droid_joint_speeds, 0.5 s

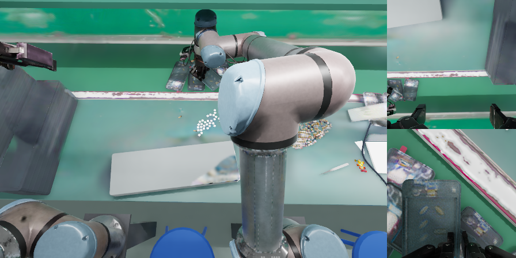R joints 102 -46 78 -123 -89 -31, 691 -27 18, 2 2 -100, -68 73 0, 14. L joints 71 -126 112 -102 -81 -14, 376 361 431, 47 0 -88, 3 100 2, 88. Camera 69 1 764, 42 1 -91, 1 -100 0

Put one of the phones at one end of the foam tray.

[0.00, 0.00, -0.01, 0.01, 0.00, 0.00, 1.00, 0.00, 0.00, 0.00, 0.00, 0.00, 0.00, 0.00]
